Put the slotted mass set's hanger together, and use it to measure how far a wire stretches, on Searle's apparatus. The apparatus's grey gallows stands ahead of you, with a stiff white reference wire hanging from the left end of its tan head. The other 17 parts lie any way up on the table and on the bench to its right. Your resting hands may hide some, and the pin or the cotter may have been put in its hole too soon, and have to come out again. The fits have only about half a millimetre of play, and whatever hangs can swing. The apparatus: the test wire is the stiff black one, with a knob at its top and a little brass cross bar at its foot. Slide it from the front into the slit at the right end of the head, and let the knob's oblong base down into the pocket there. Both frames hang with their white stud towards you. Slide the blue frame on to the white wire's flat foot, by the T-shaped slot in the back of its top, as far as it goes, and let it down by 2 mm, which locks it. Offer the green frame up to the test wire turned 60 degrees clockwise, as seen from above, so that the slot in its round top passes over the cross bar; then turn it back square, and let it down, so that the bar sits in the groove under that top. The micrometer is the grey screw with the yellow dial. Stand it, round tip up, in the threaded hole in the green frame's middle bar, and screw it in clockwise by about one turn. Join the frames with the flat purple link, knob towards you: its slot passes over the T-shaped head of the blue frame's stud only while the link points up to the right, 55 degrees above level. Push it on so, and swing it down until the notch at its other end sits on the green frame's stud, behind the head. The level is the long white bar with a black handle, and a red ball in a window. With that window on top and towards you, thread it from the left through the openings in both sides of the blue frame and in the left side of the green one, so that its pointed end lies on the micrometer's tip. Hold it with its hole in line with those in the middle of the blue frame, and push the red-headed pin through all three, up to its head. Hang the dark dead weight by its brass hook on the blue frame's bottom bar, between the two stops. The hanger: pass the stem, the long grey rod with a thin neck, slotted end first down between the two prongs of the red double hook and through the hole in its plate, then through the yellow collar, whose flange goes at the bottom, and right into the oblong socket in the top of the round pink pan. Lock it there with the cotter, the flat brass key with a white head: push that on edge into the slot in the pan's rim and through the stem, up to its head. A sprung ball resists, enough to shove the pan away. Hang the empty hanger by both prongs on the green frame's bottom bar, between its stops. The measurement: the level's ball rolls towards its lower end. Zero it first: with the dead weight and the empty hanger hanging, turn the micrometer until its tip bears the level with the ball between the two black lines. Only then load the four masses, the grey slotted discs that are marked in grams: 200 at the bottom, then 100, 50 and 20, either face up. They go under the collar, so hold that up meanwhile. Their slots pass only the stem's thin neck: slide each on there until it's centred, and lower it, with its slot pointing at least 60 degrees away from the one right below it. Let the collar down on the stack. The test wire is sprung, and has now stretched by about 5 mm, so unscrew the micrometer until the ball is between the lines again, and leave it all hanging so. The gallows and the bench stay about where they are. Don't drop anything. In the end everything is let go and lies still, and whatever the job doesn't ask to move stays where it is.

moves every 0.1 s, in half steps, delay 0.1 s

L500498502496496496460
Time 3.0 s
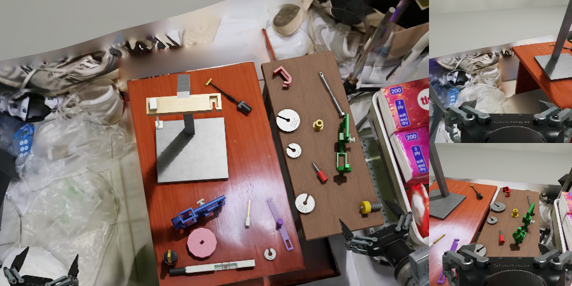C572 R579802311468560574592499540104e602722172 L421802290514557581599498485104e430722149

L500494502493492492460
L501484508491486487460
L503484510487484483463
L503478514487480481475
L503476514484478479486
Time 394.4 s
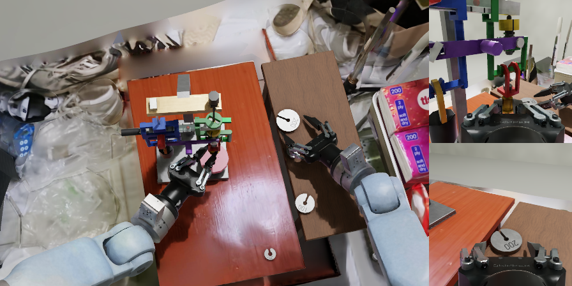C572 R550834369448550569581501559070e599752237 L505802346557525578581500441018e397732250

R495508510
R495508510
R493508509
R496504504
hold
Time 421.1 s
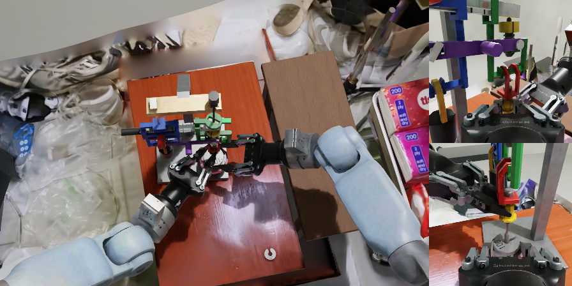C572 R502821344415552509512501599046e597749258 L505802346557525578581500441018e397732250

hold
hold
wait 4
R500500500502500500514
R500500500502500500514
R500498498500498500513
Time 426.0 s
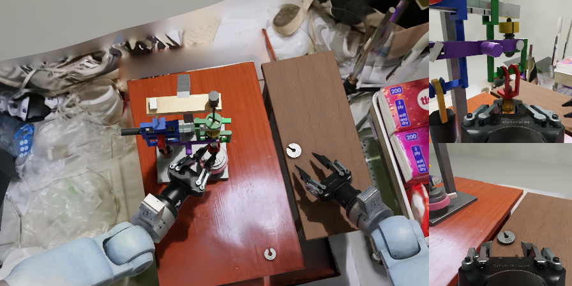C572 R556831345448551569580501560050e607746216 L505802346557525578581500441018e397732250

R498502506
hold
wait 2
R495506512
R489512519
R488512521502498500500
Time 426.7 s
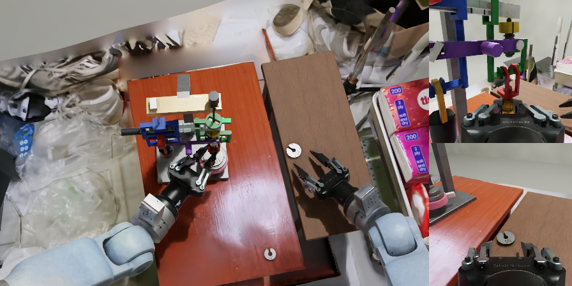C572 R555832347448551569580501560050e606747218 L505802346557525578581500441018e397732250

R495508510
R495506508
R493508509
R491508513
R493508511
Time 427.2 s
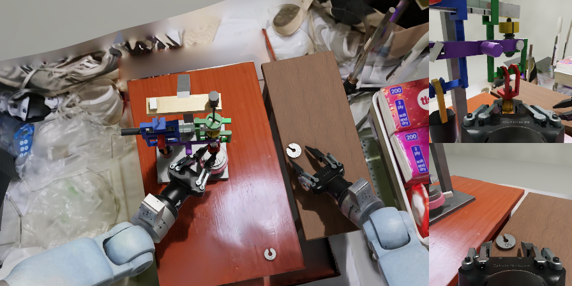C572 R553834351448550569580500560050e604749221 L505802346557525578581500441018e397732250

R493506511
R493506509
R494504506
hold
hold
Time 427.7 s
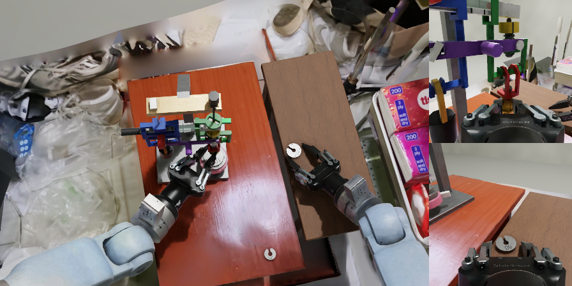C572 R551835353448550569580500560050e602750223 L505802346557525578581500441018e397732250

hold
hold
R500500500500500500460
R500500500500500500460
R500500500500500500461
R500500500500500500465
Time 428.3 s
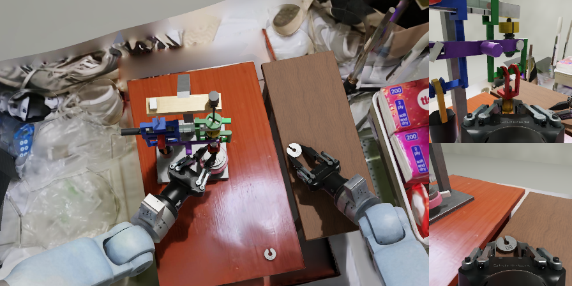C572 R551836353448550569580500561036e602750223 L505802346557525578581500441018e397732250

R500500500500500500465
R500500500500500500465
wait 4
R500482500
R500462500
R492442503502494500490
R484432503502488500490
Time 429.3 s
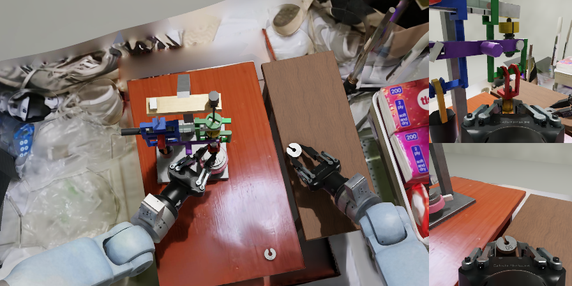C572 R550832352447551568579500561036e604749223 L505802346557525578581500441018e397732250

R464446501502474500490
R450464498502466500490
R446476498500462500490
R448482498500462500490
R452480502502464500490
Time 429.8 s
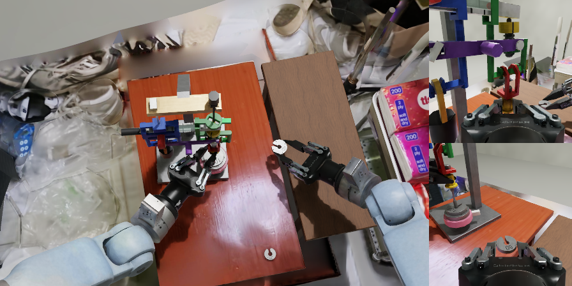C572 R539822351431550552560501580036e609746230 L505802346557525578581500441018e397732250

R450482498500464500490
R450482498500464498490
R450480502500464498490
R450480502500464500490
R450480502500464500490
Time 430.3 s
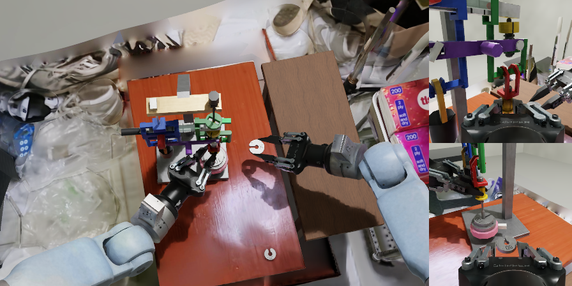C572 R525817349418551525530501596036e608745247 L505802346557525578581500441018e397732250

R450482500500464500490
R456482501502468500490
R470488502500478500490
R478494500500484500490
R478496500500486500490
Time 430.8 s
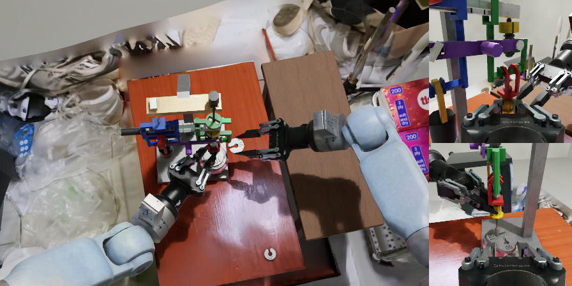C572 R514813348414550502502500600036e601745263 L505802346557525578581500441018e397732250

R478494500500488500490
R486494501500492500490
R490498499
R488498495
R485498493500498500490e505494508
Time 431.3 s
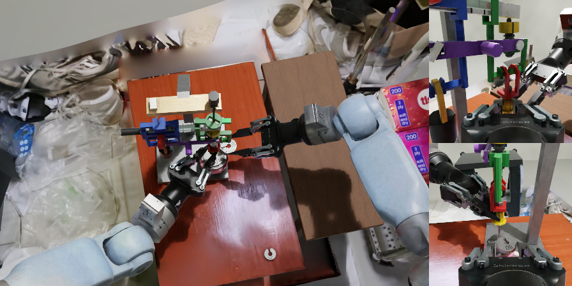C572 R510812347414550495495501600036e598744268 L505802346557525578581500441018e397732250

R483498493e505492510
R490498499500496498490
R496496500
R498496502
hold
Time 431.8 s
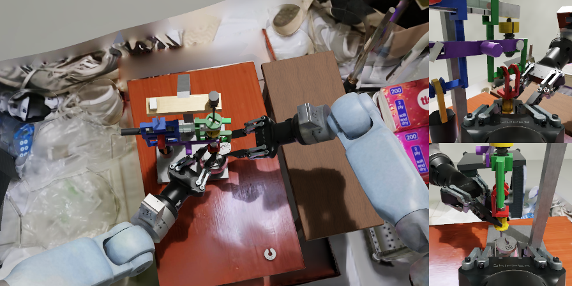C572 R507812346414551493493501600036e598743270 L505802346557525578581500441018e397732250

hold
R498500496502502500490
R494500494502504498490
R496500494
hold
hold
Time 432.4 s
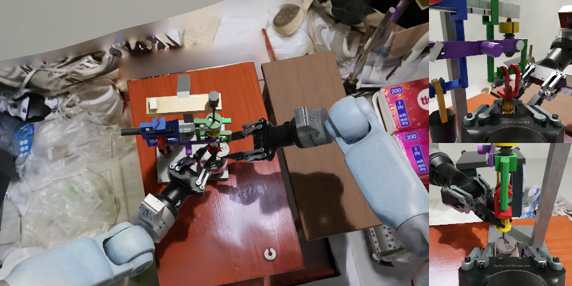C572 R506812345415552495494500600036e599744268 L505802346557525578581500441018e397732250

R502500504
hold
hold
R502498504
R502498504
R500498504
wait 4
R494498498
R490498495
R488498495
R487500493
R485502491
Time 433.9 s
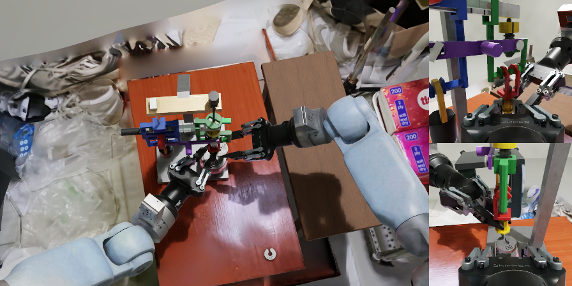C572 R505812346415552495495500600036e599744268 L505802346557525578581500441018e397732250

R485500491
R483500491
R485500493
R485500493
R492500495
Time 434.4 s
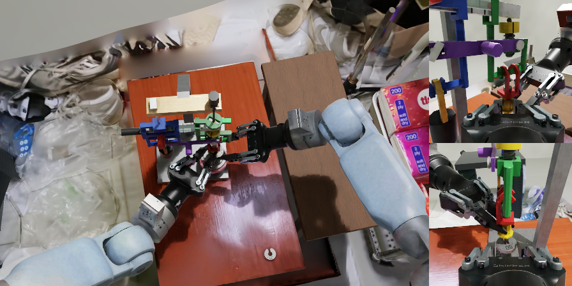C572 R502811344415552495495500600036e599744267 L505802346557525578581500441018e397732250

R496500496
R498502496
R498502496
R498502496
R498502496
R498502496
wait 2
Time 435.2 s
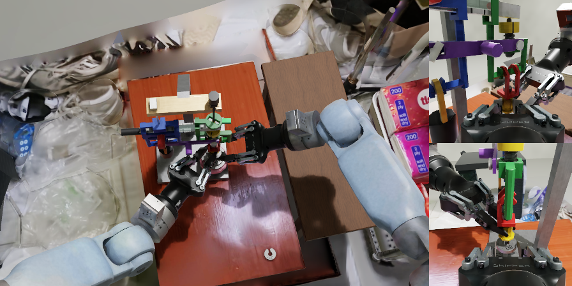C572 R501812344415552495494500600036e598745267 L505802346557525578581500441018e397732250

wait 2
R500506500
R500512500
R502512500
R502512502
R502514502
R500512502
R502512502
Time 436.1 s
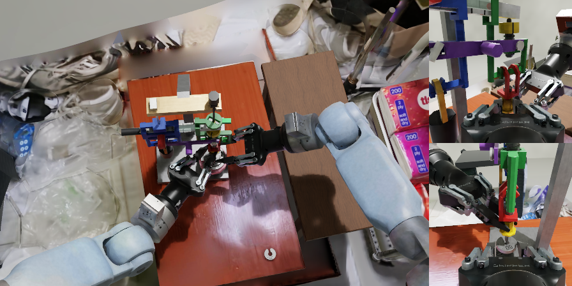C572 R501815344415552495494500600036e597745267 L505802346557525578581500441018e397732250

R500514502
R500512500
R500512500
R500512500
R500512500
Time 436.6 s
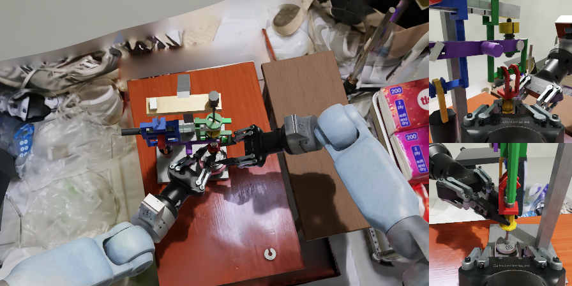C572 R501818344415552495495500600036e596746268 L505802346557525578581500441018e397732250

R500506502
hold
hold
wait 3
R502500500500500500515
R502500498500500500515
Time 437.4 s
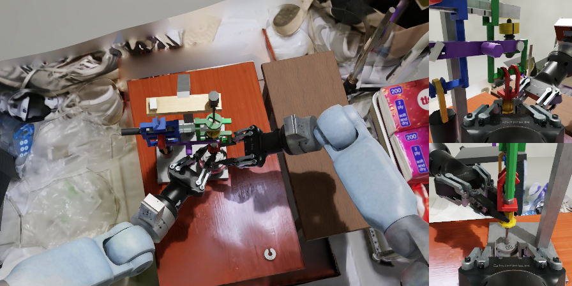C572 R501819344415552495495500600036e595746268 L505803346557525578581500441018e397732250

R500500498500500500513
hold
hold
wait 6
R518490503
R534480503
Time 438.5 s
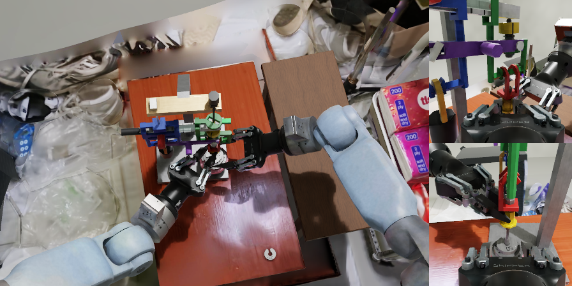C572 R502818343415552495494500600049e596745268 L505802346557525578581500441018e397732250

R554472498
R560468492500504500500
R543478491
R530494470500510502491
R524506448500516502491
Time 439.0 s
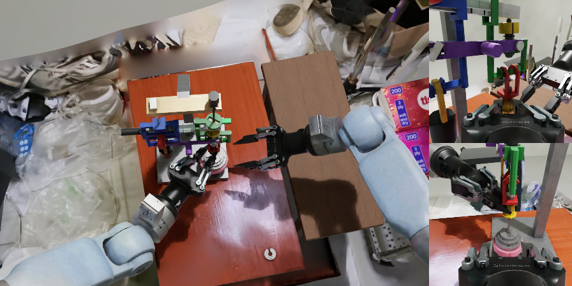C572 R514813342415552498498500600048e605742262 L505802346557525578581500441018e397732250

R535518429498518500494
R517504453500512502500
R519504455500512502500
R526506450502516502500
R535516431500518500500
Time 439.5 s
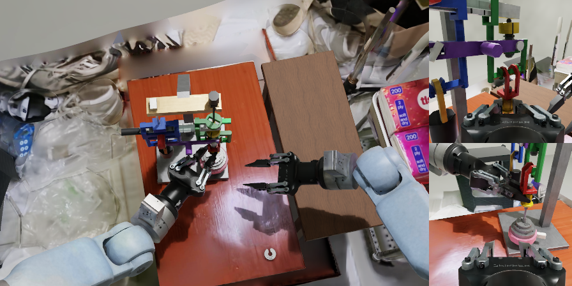C572 R521816330415551511512500599042e615741244 L505802346557525578581500441018e397732250

R519506453500512500500
R517504453500512502500
R525504452500518502500
R535516429498518500500
R521506452500512502500
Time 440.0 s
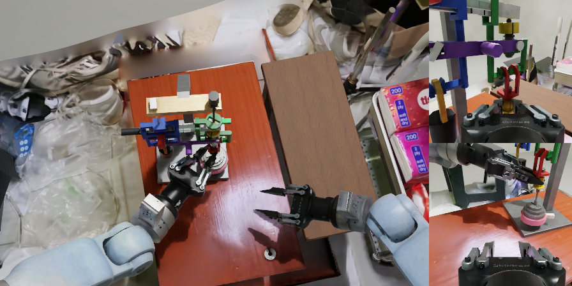C572 R528819316418552523527500596042e622735227 L505802346557525578581500441018e397732250

R521506456500512502500
R527508452500518502500
R533516433498520500500
R521508452498512500500
R523506454500512500500e498480450
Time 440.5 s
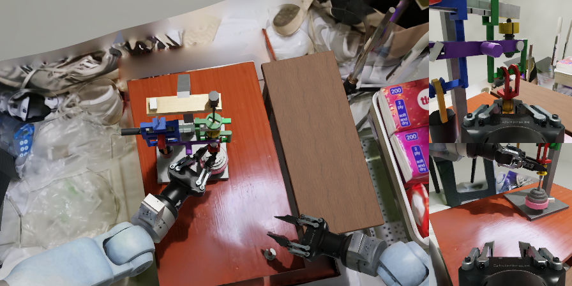C572 R534823303421551534540501592042e626728212 L505802346557525578581500441018e397732250

R531506454502518502500e496476440
R531518432498520502500
R523510454498512500500
R521510456498512500500
R523510460502516500500
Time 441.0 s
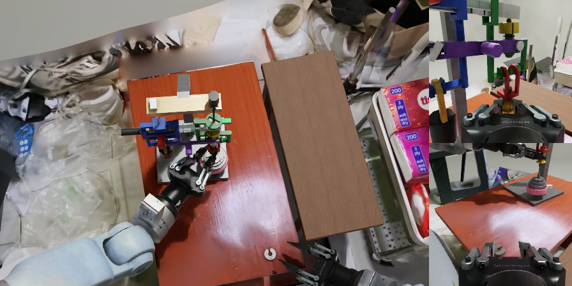C572 R542825291427551545553500585042e625721199 L505802346557525578581500441018e397732250

R520518448498516500500
R519514460500514502500
R515508481500508500500
R500512498
R489510515
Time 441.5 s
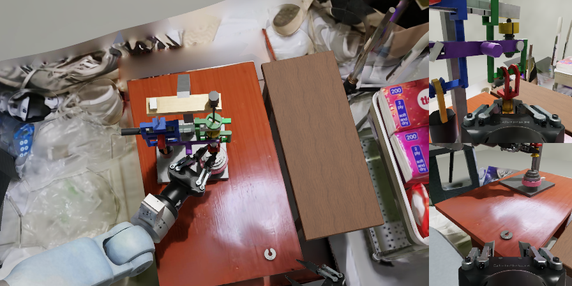C572 R545828282431551551560501580042e623719193 L505802346557525578581500441018e397732250

R485510515
R489512509
R490512507
R491510509
R491510509
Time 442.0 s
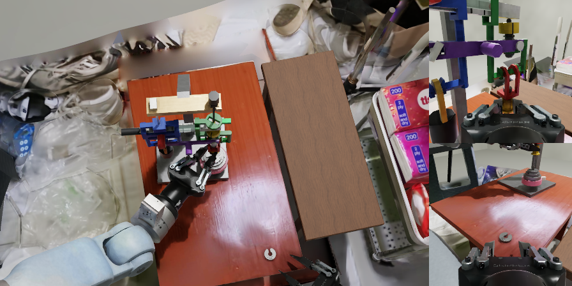C572 R542830285431551552560501580042e621722193 L505802346557525578581500441018e397732250

R490508507
R494506502
hold
hold
hold
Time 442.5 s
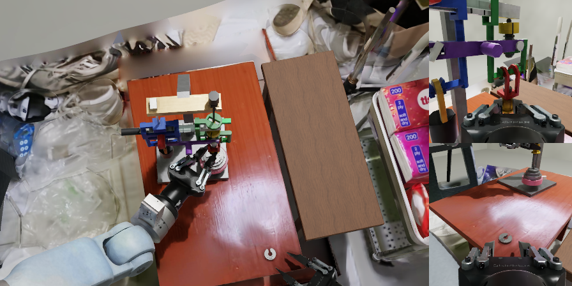C572 R540831286431551552560501580042e620725194 L505802346557525578581500441018e397732250

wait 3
R490508507
R483514513500498502500
R481512515
R493506511
R492506507
R490508507
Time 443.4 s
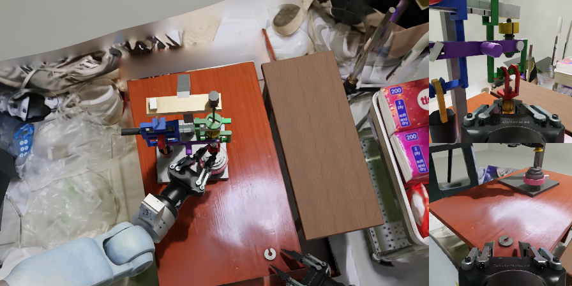C572 R537834288430550551560501580042e618728196 L505802346557525578581500441018e397732250

R489508509
R491508509
R491508509
R490506507
R494504504
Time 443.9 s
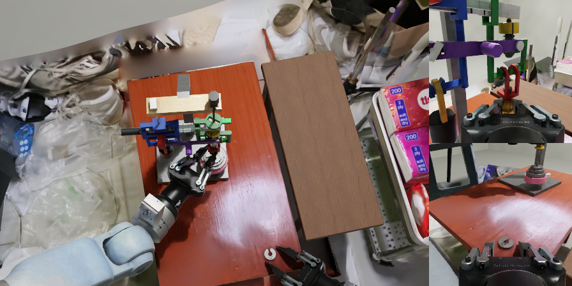C572 R535836290430550551560501580042e616731197 L505802346557525578581500441018e397732250

hold
hold
hold
hold
R500500500502500500460
R500500500502500500460
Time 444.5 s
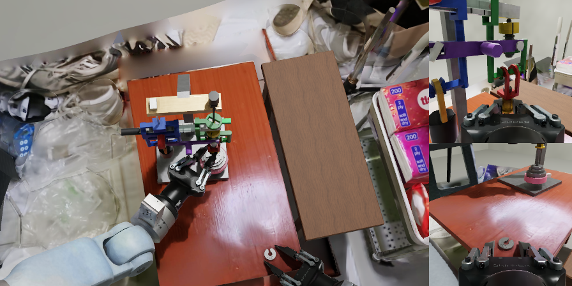C572 R534836290430550551560501580036e616731197 L505802346557525578581500441018e397732250

R500498500500500500470
R502498500500500500474
R502498500500500500474
R500498500500500500474
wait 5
R502480500
R500462500
R489444519502498500490
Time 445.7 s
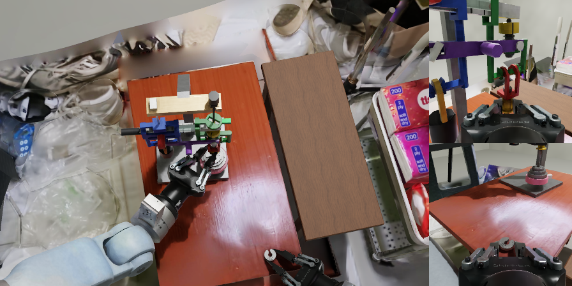C572 R534834290430551551559501581027e617730197 L505802346557525578581500441018e397732250

R479436536
R468446555502494502490
R462466561502492502490
R461476569502494500490
R471484544
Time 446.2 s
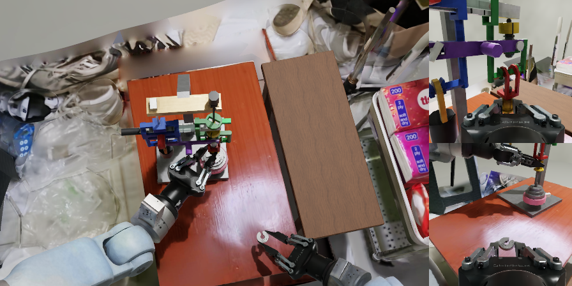C572 R528824300428551548556501583027e619730201 L505802346557525578581500441018e397732250

R469480544502496502490
R466484551500494502490
R463478567502494502490
R475486544
R475486544500496500490
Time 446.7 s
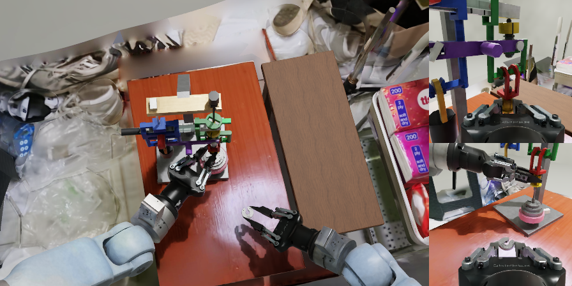C572 R520819313426550545552501585027e616737210 L505802346557525578581500441018e397732250

R466486551500492500490
R461478569502492500490
R475488546
R475488544502496500490
R471490544
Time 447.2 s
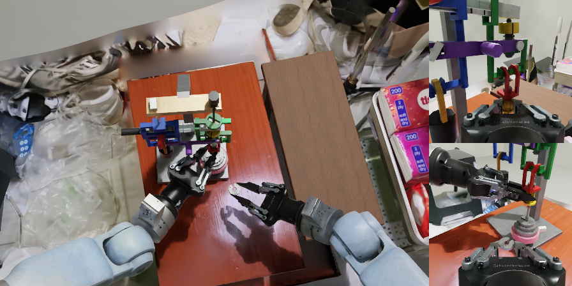C572 R513816324424551541548501588027e613743220 L505802346557525578581500441018e397732250

R470482552502496500490
R477488540
R486494529500496500490
R488498523
R490498523
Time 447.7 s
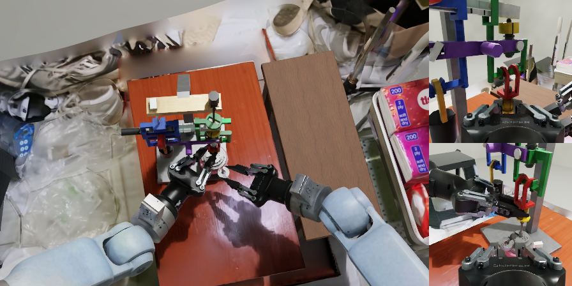C572 R507813333423551538545500589027e609747229 L505802346557525578581500441018e397732250

R489498519
R491498515
R493500515
R493498515
R493500515
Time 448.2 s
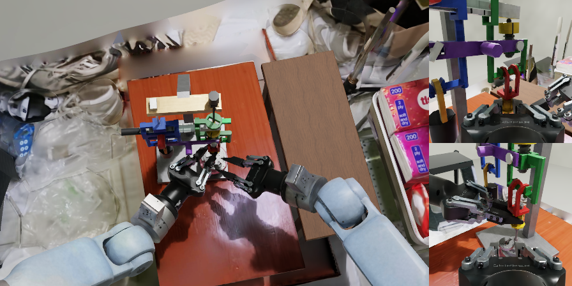C572 R505812338423550538545501589027e607748232 L505802346557525578581500441018e397732250

R493500513
R495500508
hold
hold
hold
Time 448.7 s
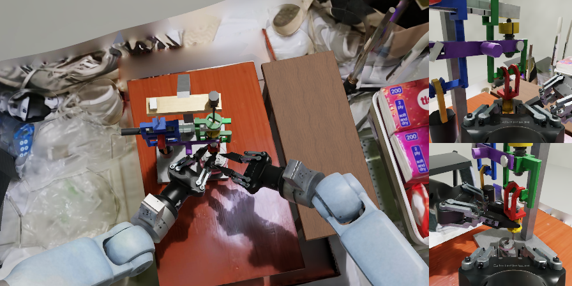C572 R504812340423550538545500589027e606749234 L505802346557525578581500441018e397732250

hold
R498500504498498500490
R497500508
R497500508
R498502502
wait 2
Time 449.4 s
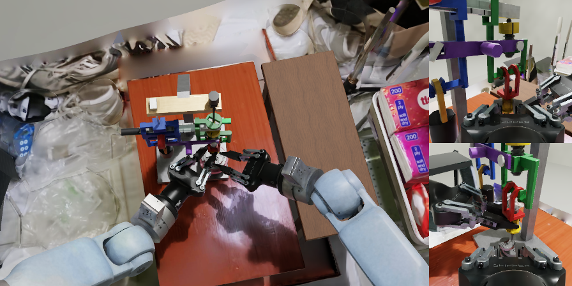C572 R503812340422551537544501590027e605749236 L505802346557525578581500441018e397732250

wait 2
R498498506500498498490
R495498510
R495498514
R495500510
R495500510
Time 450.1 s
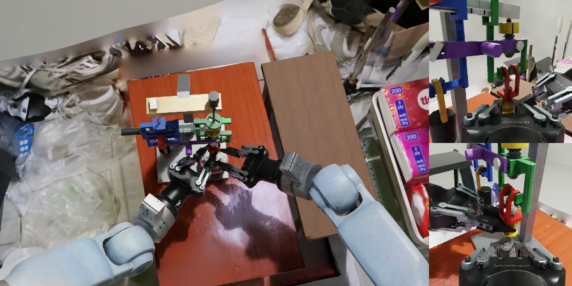C572 R503812343422551537543501590027e604749238 L505802346557525578581500441018e397732250

R495500512
R496502506
hold
hold
hold
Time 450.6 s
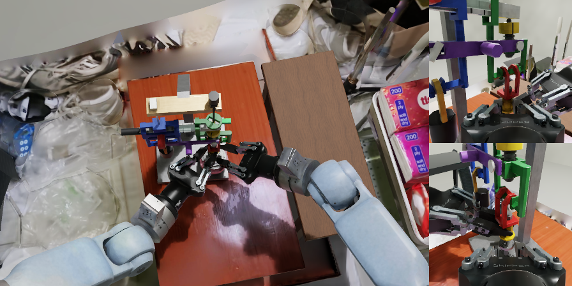C572 R502812344422551537543501590027e603750240 L505802346557525578581500441018e397732250

R500508500
R500512500
R500512500
R502512502
R500512502
R500512500
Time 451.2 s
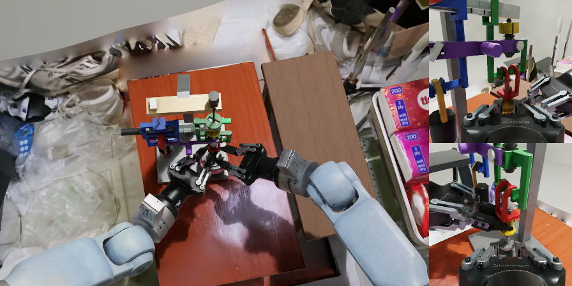C572 R502815344423552536543501590027e603750240 L505802346557525578581500441018e397732250

R500512500500502500490
R500514500
R500512498
R500506500
hold
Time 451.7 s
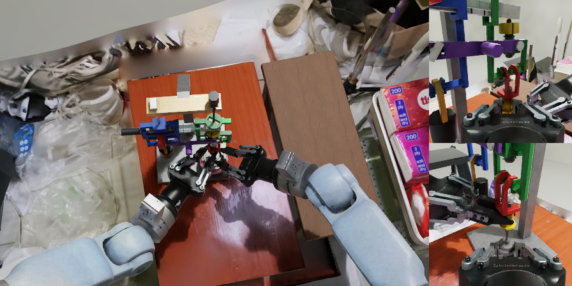C572 R502817344423552537544501590027e602751240 L505802346557525578581500441018e397732250

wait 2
R500500500500500500515
R500500500500500500515
R500500500500500500513
R500500500500500500505
hold
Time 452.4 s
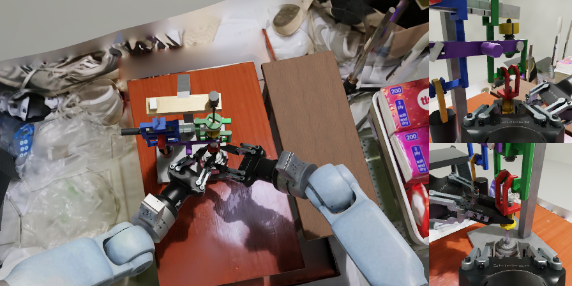C572 R502818344423552537544501590040e602751240 L505802346557525578581500441018e397732250

hold
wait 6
R512492495
R523484490
R539476483
R543470479
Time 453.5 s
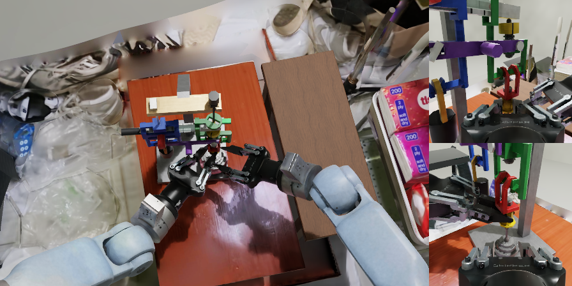C572 R505816343423552537544501590041e604750238 L505802346557525578581500441018e397732250

R537474481
R525478486
R512488493
R504496498
hold
